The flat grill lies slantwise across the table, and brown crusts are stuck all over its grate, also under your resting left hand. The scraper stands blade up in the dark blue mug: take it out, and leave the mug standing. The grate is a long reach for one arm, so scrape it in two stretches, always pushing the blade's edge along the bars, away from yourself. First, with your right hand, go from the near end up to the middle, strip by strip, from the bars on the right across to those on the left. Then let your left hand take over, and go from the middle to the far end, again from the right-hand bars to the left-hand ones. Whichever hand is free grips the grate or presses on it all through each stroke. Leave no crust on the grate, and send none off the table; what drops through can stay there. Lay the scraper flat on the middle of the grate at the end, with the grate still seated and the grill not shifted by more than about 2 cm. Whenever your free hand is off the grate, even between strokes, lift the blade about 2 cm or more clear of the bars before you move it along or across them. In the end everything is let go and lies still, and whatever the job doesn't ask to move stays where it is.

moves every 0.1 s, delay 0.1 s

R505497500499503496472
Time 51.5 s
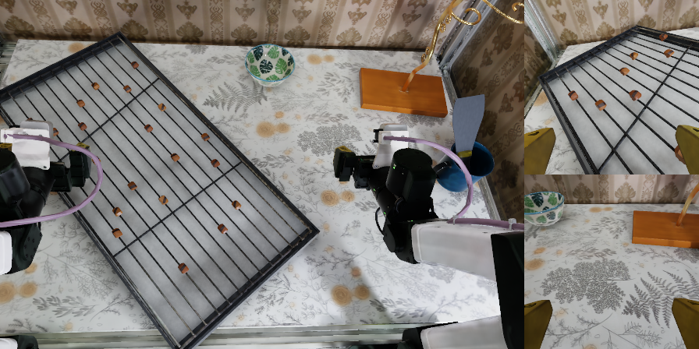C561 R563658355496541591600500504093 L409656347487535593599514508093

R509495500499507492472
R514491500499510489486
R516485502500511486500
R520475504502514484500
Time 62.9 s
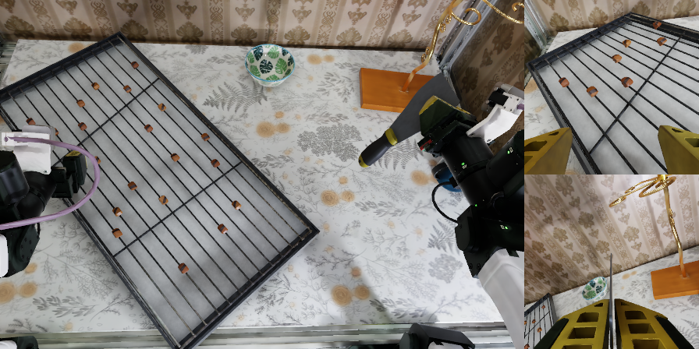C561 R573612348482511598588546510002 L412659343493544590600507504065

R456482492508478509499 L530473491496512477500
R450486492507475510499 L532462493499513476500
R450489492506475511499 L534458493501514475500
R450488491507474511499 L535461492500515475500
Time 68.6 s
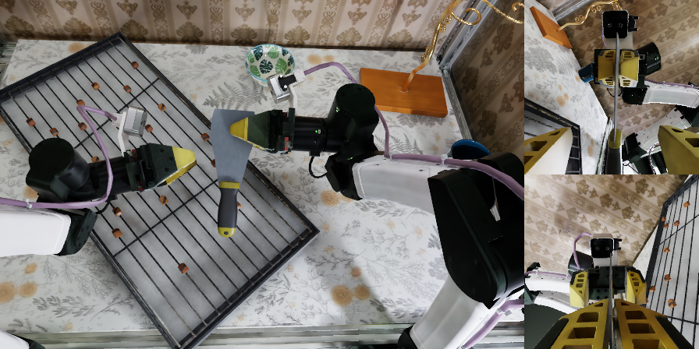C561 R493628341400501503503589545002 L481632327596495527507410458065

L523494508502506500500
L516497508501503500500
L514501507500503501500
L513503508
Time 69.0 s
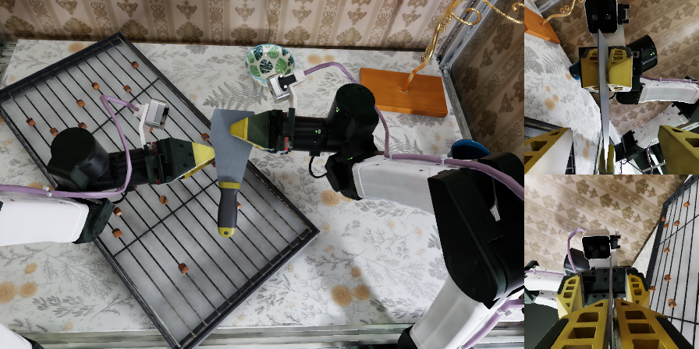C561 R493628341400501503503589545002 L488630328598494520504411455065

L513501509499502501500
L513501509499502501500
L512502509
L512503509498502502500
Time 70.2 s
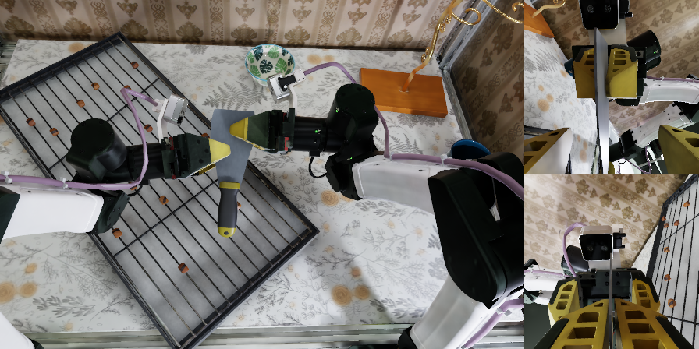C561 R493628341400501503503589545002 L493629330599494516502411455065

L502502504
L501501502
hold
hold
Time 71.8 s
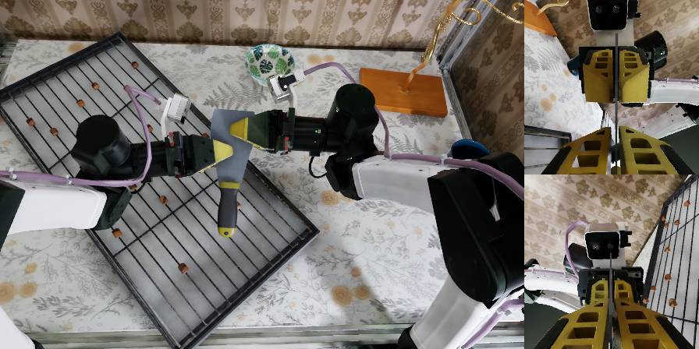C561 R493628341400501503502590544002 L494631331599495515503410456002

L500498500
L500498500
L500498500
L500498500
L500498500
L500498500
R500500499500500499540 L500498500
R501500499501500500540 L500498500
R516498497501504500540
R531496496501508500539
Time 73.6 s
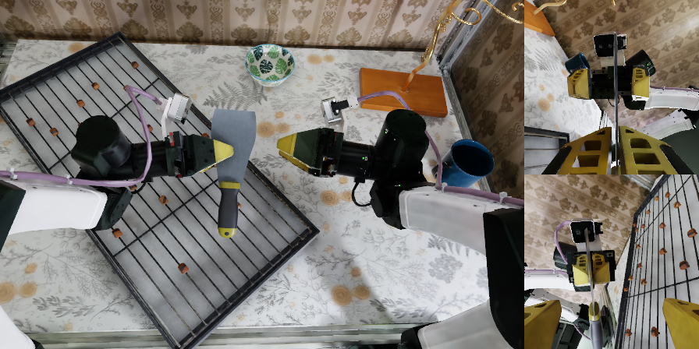C561 R514634337403510520517590540079 L494630331599495515502410456002

R517501488507504492500 L496501505495487496498
R519500488509505492500 L495503504494485495498
R518498489511505492500 L496502502493486495498
R517497489512505491500 L496499503494486495498
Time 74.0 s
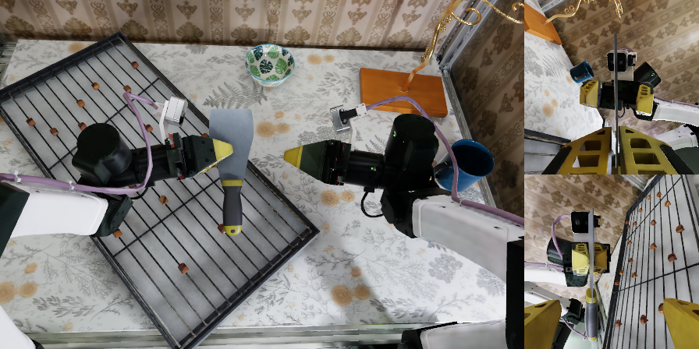C561 R518635333404515523525586545079 L494631332597494524504409460002

R517495491512505491500 L496497504495487495498
R517494491513505491500 L496496503495487495498
R516495491513505491500 L496495502496487495498
R516496491513505492500 L495494502496487495498
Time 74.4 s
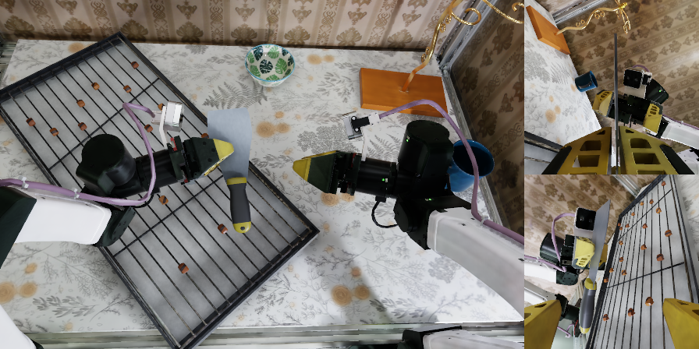C561 R522634330406520529533577554079 L495633333593493535506406466002

R515495492513505492500 L495493502496488495498
R516494492514505492500 L494491502497488494498
R514494492514505491500 L494490501497488494498
R513495492514505491500 L494490500497487494498
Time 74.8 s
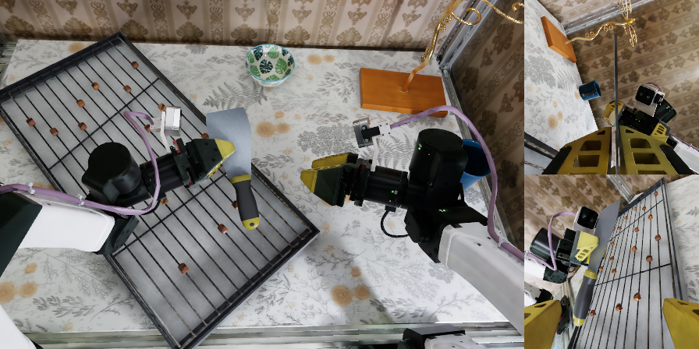C561 R526633327409522534540567562079 L495634335589494545508404472002

R512496492513505491500 L494490501497487494498
R512496493513505492500 L493490501497487494498
R512498490516506490500 L492492503495484493498
R512499487519506487500 L492494504493481493498
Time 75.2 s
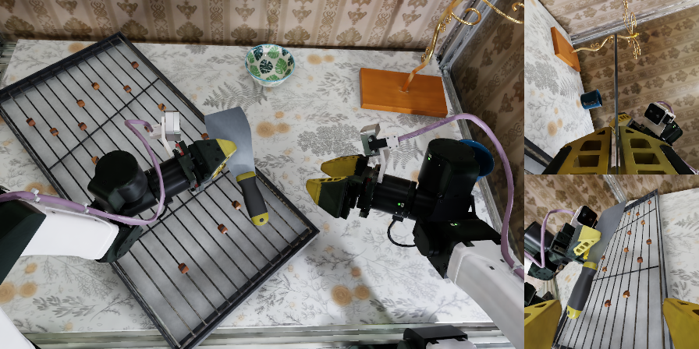C561 R529633324412525540547555569079 L496635336584494554508403477002

R510501483521506485500 L493499506491479493498
R507502482522505484500 L492503508489478494498
R508506483521506484500 L491506511488476494498
R508508485519506484500 L491508513488476495498
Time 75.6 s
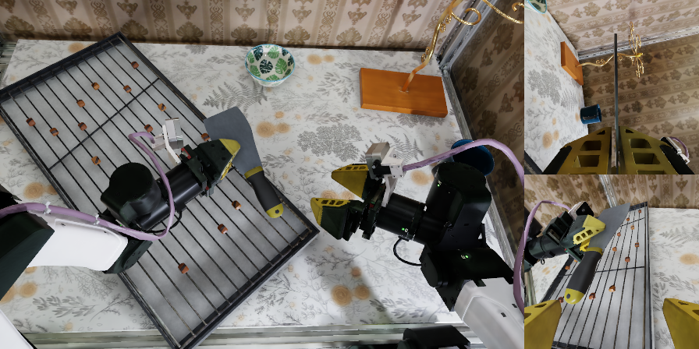C561 R532633318417526549556532577079 L497635337574495567507401485002

R509505492514506488500 L491506511490481496498
R507498496513505491500 L491504512492483496498
R504492497512504494500 L493501512494485496498
R502489496512503496500 L496498510495487495498
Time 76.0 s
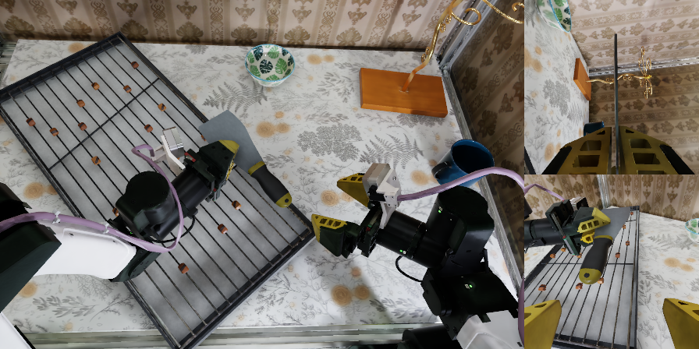C561 R533635315422528556561513578079 L497638339561500579507400495002

R502487496511503497500 L498500508495488496498
R502490498508503498500 L497502506495491497498
R502493499505503499500 L500504505495491498498
R503495500503503500500 L502505503495490498498
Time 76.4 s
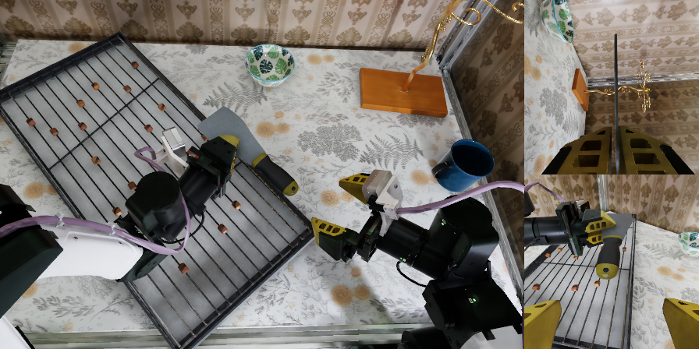C561 R533633313423525559562504579079 L497637341554500584504400498002

R503496501502502500500 L505504502495490498498
R503495501502502501500 L503506502496492499498
R502494501503502501500 L498509504496494500498
R502494500502502501500 L495510504496496501498
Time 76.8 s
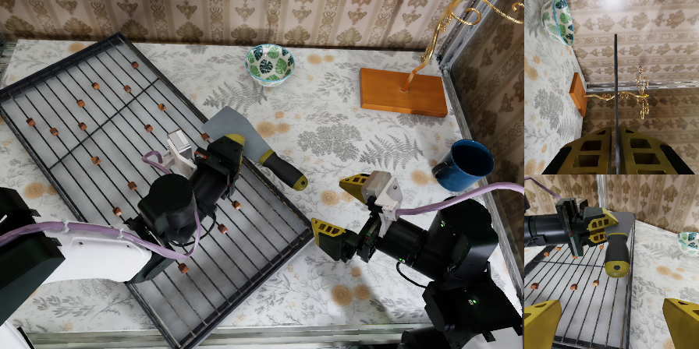C561 R533633313424525560562503578079 L499636341549500587502400500002

R502495501 L497510503497497501498
R501497501 L497508502497498500498
L497507502498498500498
R500498500 L498506502
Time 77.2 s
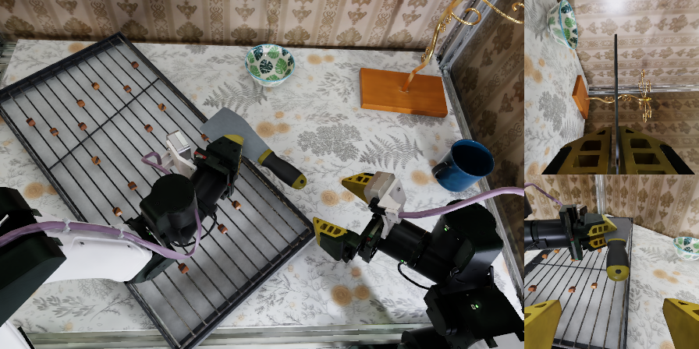C561 R533631313424523561563500578079 L499637341547502588502400501002

L499505501
L499503501
hold
hold
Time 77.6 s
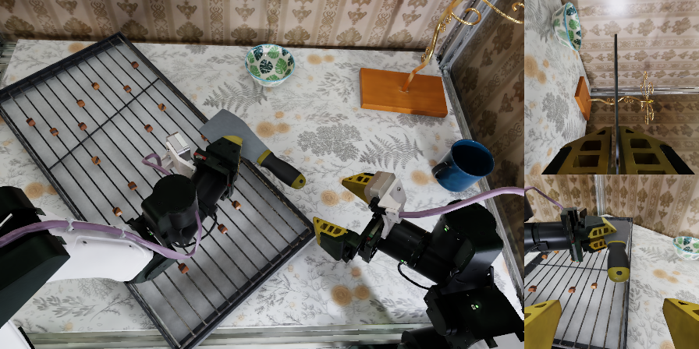C561 R533631313424523561563501578079 L498638342546503589502400502002

hold
R495492513506501503500
R490485526511503506500
R488482530513503507500
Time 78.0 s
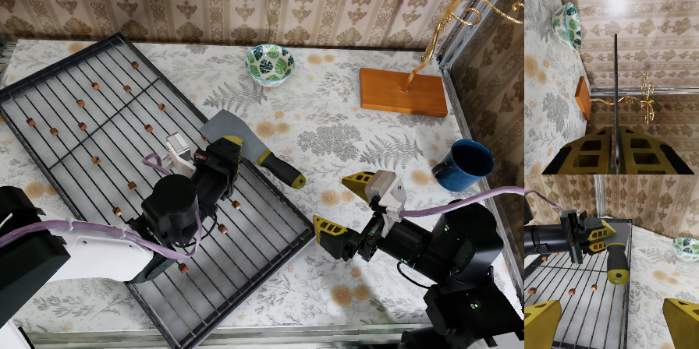C561 R533631314424521562563501577079 L498638342546503589502400503002

R483492530509503505500
R479496529507502504500
R473497528505501503500
R475493528505502503500
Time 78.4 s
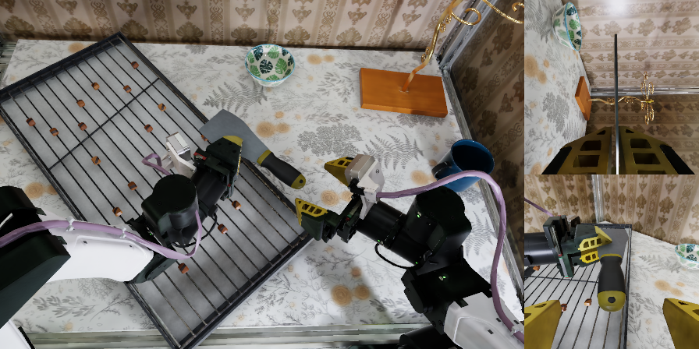C561 R526634322424520561563503578079 L498638342546503589502400503002

R479483526507502503500
R484476523510502503500
R487481518509502502500
R489491513506501501500
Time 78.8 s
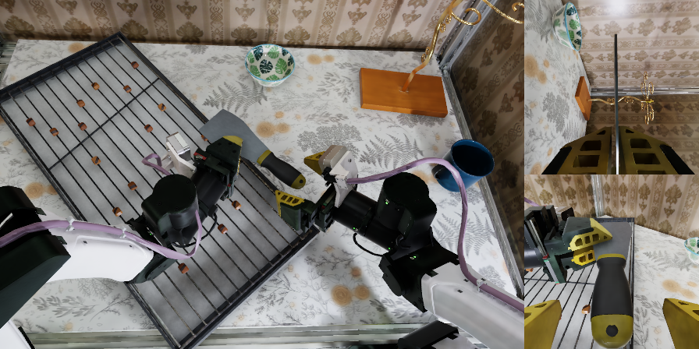C561 R519638327424522561563505577079 L498638342546503589502400503002

R491495510504500500500
R492494510504500500500
R492492509505500500500
R491491509505500500500
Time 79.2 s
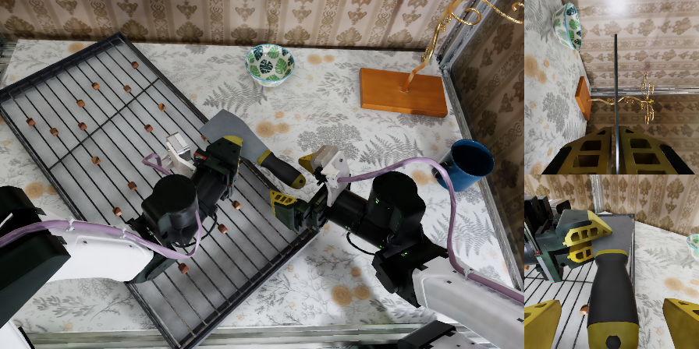C561 R518641328424524561564505577079 L498638342546503589502400503002

R491492509505500500500
R492491509505500500500
R493490509506500500500
R494487509506499500500
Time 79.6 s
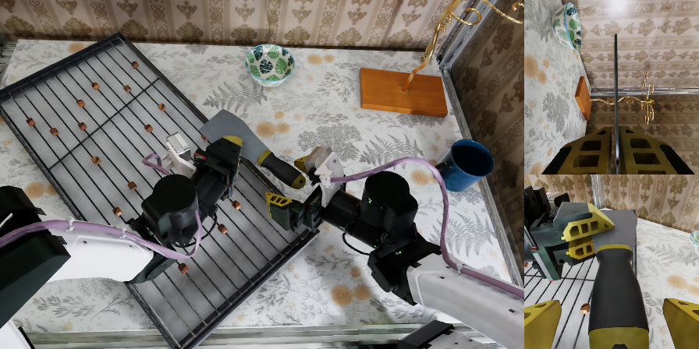C561 R516643328425526560564505577079 L498638342546503589502400503002

R495486508506499501500
R495486508506499501500
R496488507506499501500
R496488507506499501500
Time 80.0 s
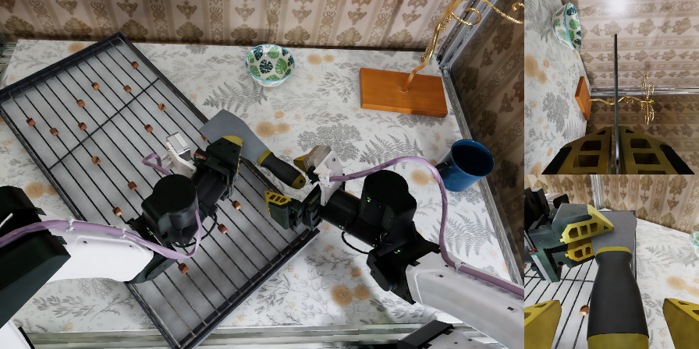C561 R516642329425526561564505577079 L498638342546503589502400503002

R496489506505499500500
R498491504504500500500
R499495502
R499500500
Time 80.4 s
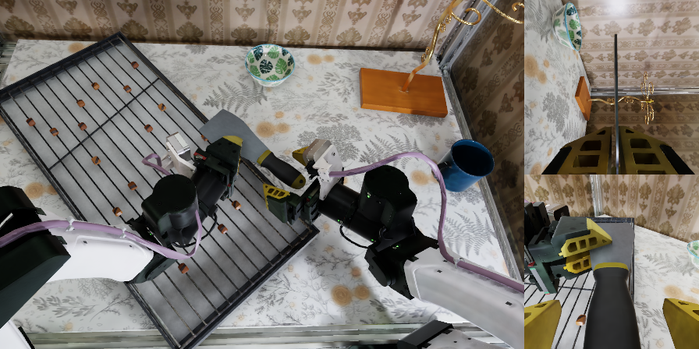C561 R515639330424522562564502577079 L498638342546503589502400503002

hold
hold
hold
R501502499
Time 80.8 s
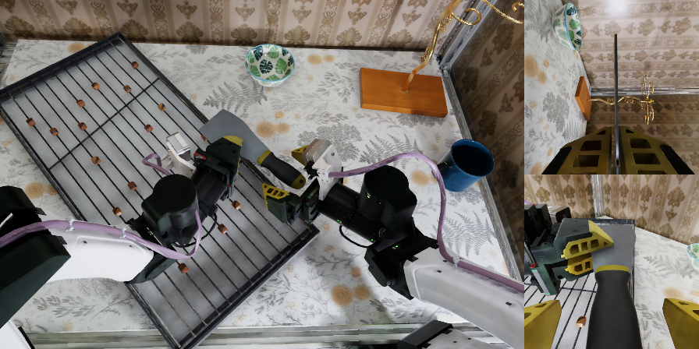C561 R515639330424522561563502577079 L498638342546503589502400503002

R501502499
R501502499
R501502499
hold
hold
R500502499
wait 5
R501502499500500500460
R501502499500500500460
R501502499500500500460
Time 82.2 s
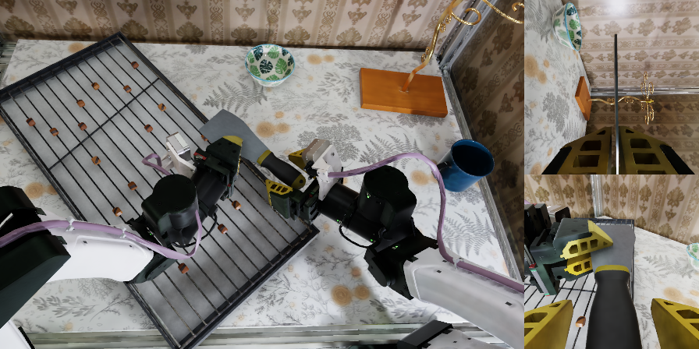C561 R515639330424522562563501577050 L498638342546503589502400503002

R501502499500500500461
R501502499500500500470
R501501499500500500471
R500501499500500500471
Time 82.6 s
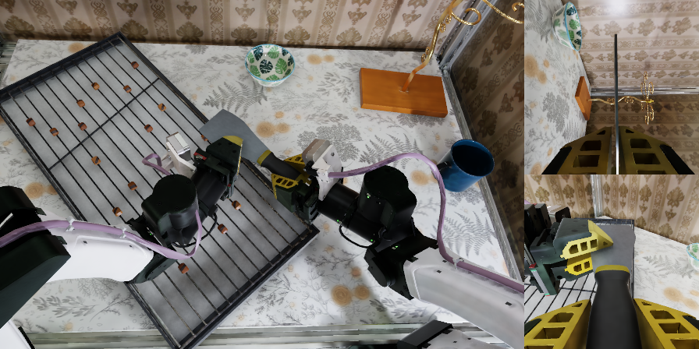C561 R515639330424522562563501577030 L498638342546503589502400503002

R500501500
hold
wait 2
L499498499500499499524
L498497499501499499524
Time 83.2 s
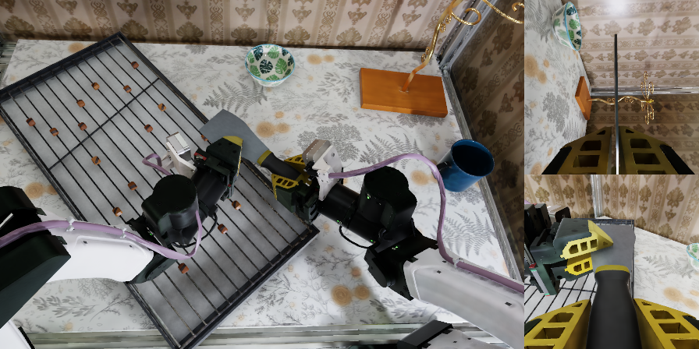C561 R515639330424522562563501577030 L498638341546503589502400502005

L489493488502499497517
R499497501 L480490478502498496500
R499496501 L476489474502498496500
R499496502 L478488468501499498500
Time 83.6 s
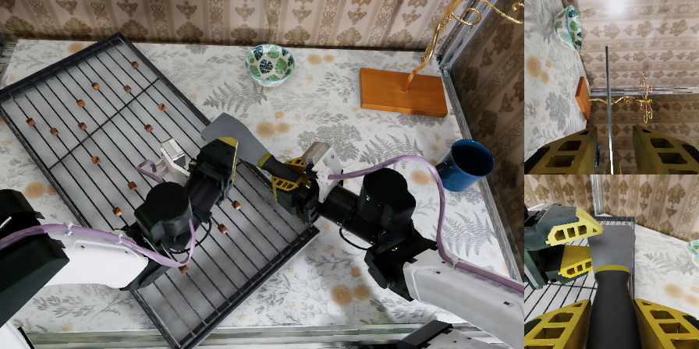C561 R515640330425523561564502577030 L495639338546502589502400502025

R499496502 L480493466500500499500
R499496502 L481508470495501504500
R499496501 L483519478492502508500
R499496501 L484526485489502511500
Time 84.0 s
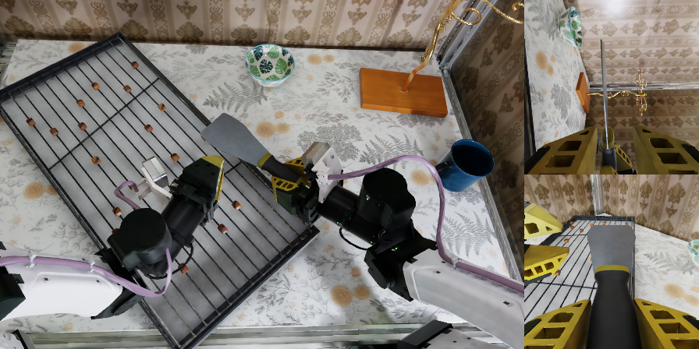C561 R515641330425523561564502577030 L490637328547502588501400501025

R500496501 L485535485487503514500
R503502495497500497490 L483538487484505515500
R507509489493500494490 L482537489483506515500
R510515483490500492490 L480535491482507514500
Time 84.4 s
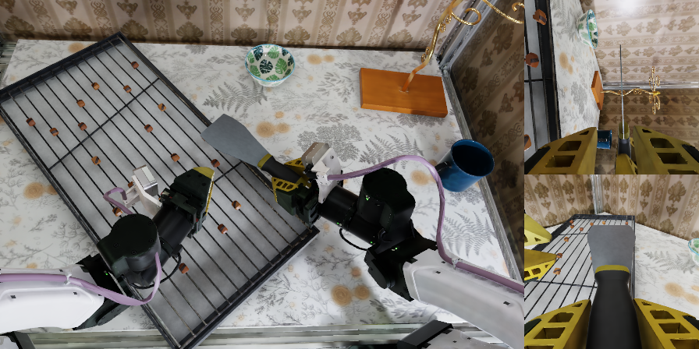C561 R515642329425525561563502577030 L486642325548512587509401509025

R512516480489501491490 L480537490481507513500
R513513479490501491490 L477531494481509514500
R513511477491501490490 L473522498481510514500
R513507476492501490490 L467516500481511515500
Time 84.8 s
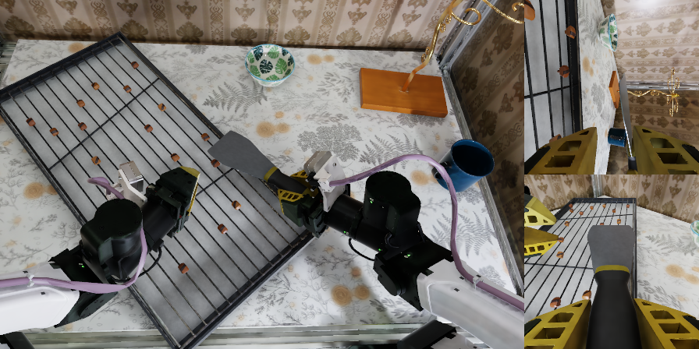C561 R519644325428535560564503576030 L478646327548526584518404520025

R514506475492501490490 L469513498482512515500
R514505476492501490490 L470515496481513514500
R515503477492502490490 L469519492479514514500
R514502477492502491490 L468525492476514514500
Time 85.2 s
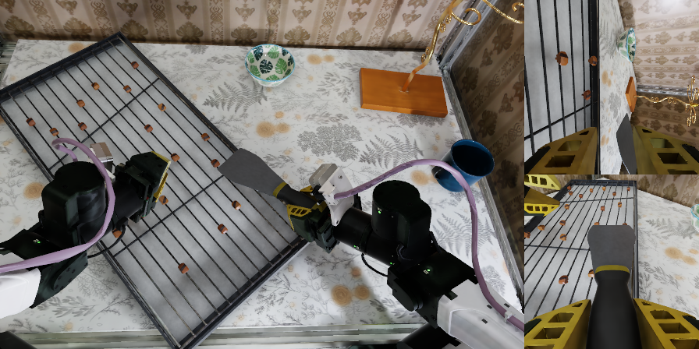C561 R522645318432544558565501576030 L465646331547541578528409531025

R514501477493502491490 L469526491475514513500
R515502476492502492490 L470524490475513512500
R515502476492502492490 L470525489475513511500
R516500477492503492490 L469522488475512511500
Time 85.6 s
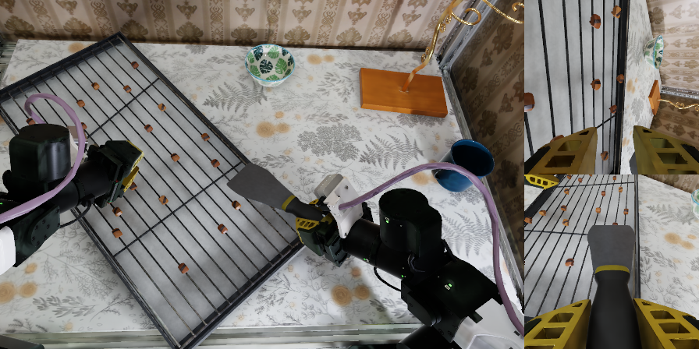C561 R526644312436552557567500575030 L452648336545559567540419544025

R515500477493503492490 L468518488476512510500
R515499478493503493490 L468515488477512510500
R515499478493504493490 L468515487477511509500
R515498479492504494490 L467516486476511510500
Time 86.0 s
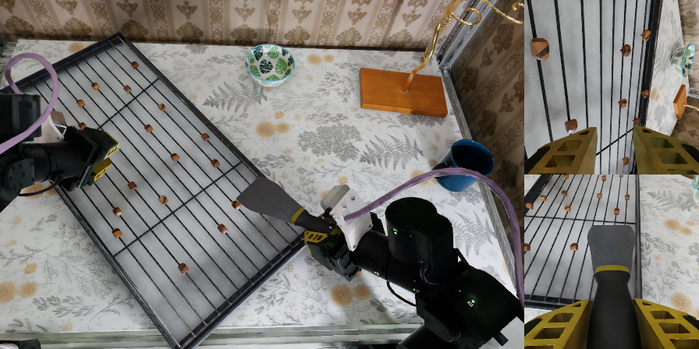C561 R530643306441559555567498574030 L439650340540573555551432553025

R515497479492505495490 L466516486475510510500
R513498484493505497490 L478513481479508507500
R513498484493506497490 L476513481480507508500
R513499483493506497490 L471513482479506510500
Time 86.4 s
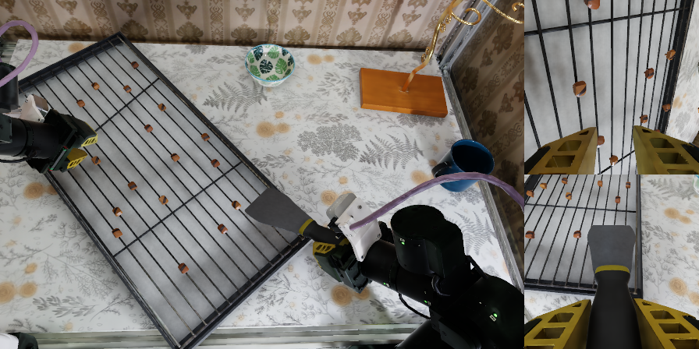C561 R532642301445564554568498573030 L429652344536583542560445558025

R511498486494505498490 L474511486481504508500
R512497485494505498490 L472511490483503508500
R513497484494505497490 L472511492483504508500
R511496486495504497490 L477510491485503506500
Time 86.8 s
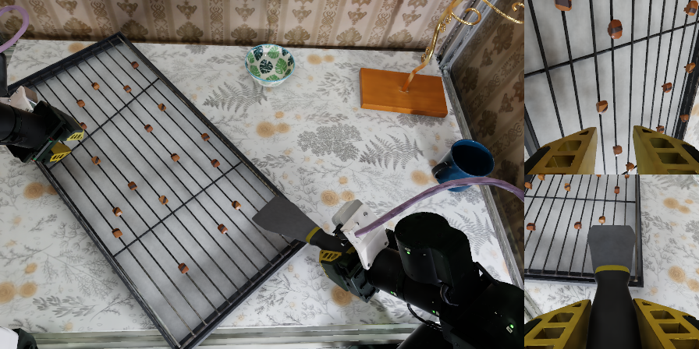C561 R535641298448567553570498572030 L420654347529589534567455560025

R512497484494505496490 L478515494488502506500
R515498483494506496490 L481520493489502505500
R515498482494506496490 L487529492490501504500
R516499484494506496490 L491533489491501502500
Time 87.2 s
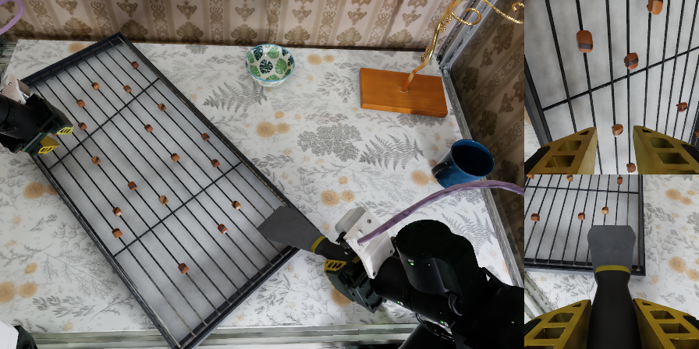C561 R536640294451571550569497572030 L413658352524592531570462560025

R515501486494506496490 L496531486492500501500
R515501488495506496490 L498530485493500500500
R512501491496505497490 L498526484492500500500
R510499493497505498490 L501523483491499499500
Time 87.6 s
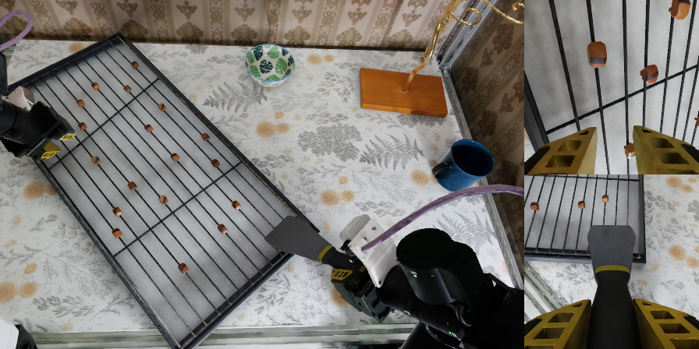C561 R539640290454575549570497571030 L411664353522593530572463559025

R508498494497505499490 L502520483491499499500
R506497495498504499490 L504520481490498498500
R506497496498504499490 L505521479489498498500
R506498496497504499490 L507522479488498498500
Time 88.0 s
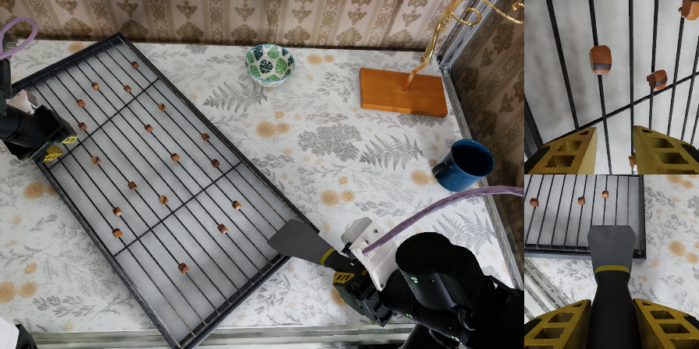C561 R539640289455575548571497571030 L411667353522593531572463559025

R505498496497505499490 L507521479488498498500
R505499496497504498490 L507521479488498498500
R505500496497504498490 L507518478489498498500
R507501498497505498490 L507515479489498498500
